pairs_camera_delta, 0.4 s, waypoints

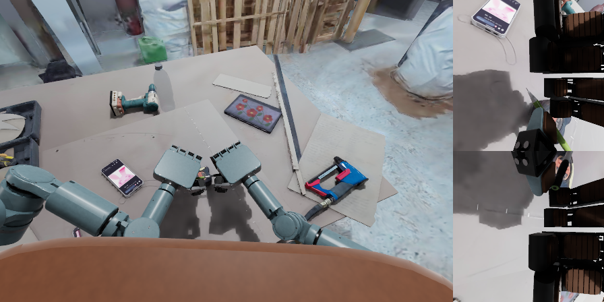R -12 77 723, -1 55 84, 14 83 -54, 6, tips -71 -83 98, -69 -100 104, -43 -100 95, -14 -82 61, 5 -92 53. L -120 82 705, -24 53 81, -6 -84 53, 4, tips -69 87 94, -67 103 101, -41 100 92, -12 82 61, 8 92 53. Base. Camera 687, 3 -61 -79

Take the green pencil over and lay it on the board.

R: position x=+0 y=-1 z=+0 rotation rx=+0.2 ry=+0.1 rz=-0.1 grip=-2 thumb thumb_x=+0 thumb_y=+0 thumb_z=+0 index index_x=+0 index_y=+0 index_z=+0 ring ring_x=+0 ring_y=+0 ring_z=+0 little little_x=+0 little_y=+0 little_z=+0 | L: position x=+0 y=+0 z=+0 grip=+23 thumb thumb_x=-2 thumb_y=-6 thumb_z=+7 index index_x=-4 index_y=+10 index_z=+6 middle middle_x=-8 middle_y=+24 middle_z=+15 ring ring_x=+0 ring_y=+0 ring_z=+0 little little_x=+0 little_y=+0 little_z=+0 | base forward=+0 left=+0 turn_left=+0.0
